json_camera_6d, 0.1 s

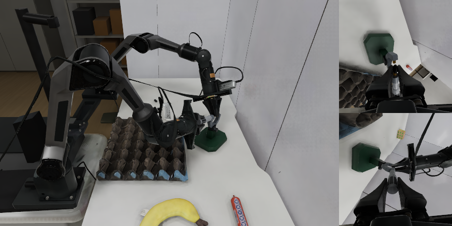R 109 28 765, 63 -13 77, -7 -99 -12, 24. L 178 2 844, 19 98 2, 74 -14 -66, 11. Camera 598, 0 -83 -56
{"right": {"position": [0.109, 0.028, 0.765], "rotation": [-0.774, -0.022, 0.633, -0.068, -0.991, -0.118], "gripper": 0.024}, "left": {"position": [0.178, 0.002, 0.844], "rotation": [0.642, -0.140, 0.754, 0.742, -0.136, -0.657], "gripper": 0.011}}

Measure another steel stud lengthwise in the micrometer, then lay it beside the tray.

{"right": {"position": [0.110, 0.029, 0.766], "rotation": [-0.680, -0.592, 0.432, 0.392, -0.792, -0.469], "gripper": 0.017}, "left": {"position": [0.181, 0.007, 0.850], "rotation": [0.637, -0.140, 0.758, 0.746, -0.135, -0.652], "gripper": 0.000}}
